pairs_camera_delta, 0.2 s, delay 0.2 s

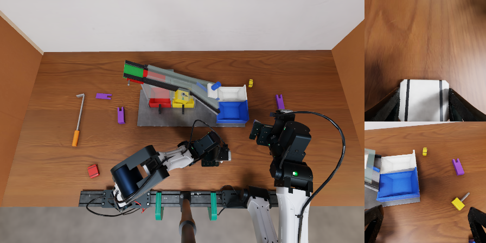R 310 13 685, 14 -50 86, 98 17 -6, 96. L 164 161 868, 64 27 72, -3 95 -32, 52. Camera 891, -1 -32 -95

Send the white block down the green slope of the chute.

R: position x=+0 y=+0 z=+0 | L: position x=-23 y=-30 z=-45 rotation rx=+1.4 ry=-2.6 rz=-4.0 grip=-41
